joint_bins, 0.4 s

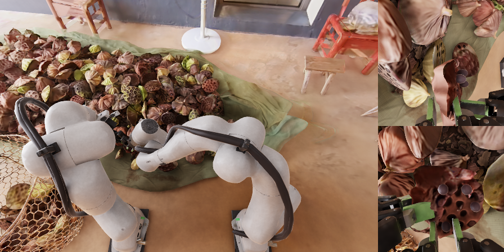R joints 41 24 20 -117 -2 169 77, 340 325 174, 14 47 -87, -24 -84 -49, 24. L joints -41 6 68 -138 -38 104 65, 376 353 165, -15 -66 -74, -17 -72 68, 24. Camera -144 -5 1153, 54 1 -84, 2 -100 -1

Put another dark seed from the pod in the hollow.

128 128 128 128 128 127 128 0 128 128 128 128 128 128 128 0
